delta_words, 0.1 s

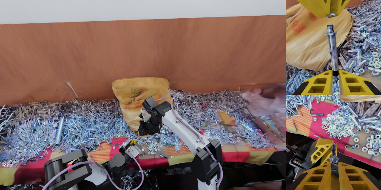R 3 694 360, -44 89 -7, 86 44 26, 10. L -38 766 346, 49 15 86, 75 43 -50, 7. Camera 1189, 1 73 69, 100 -1 0

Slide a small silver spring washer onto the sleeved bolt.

R left 4 down 8 near 1 tipaway 0 close 10 L right 0 tipaway 0 close 7
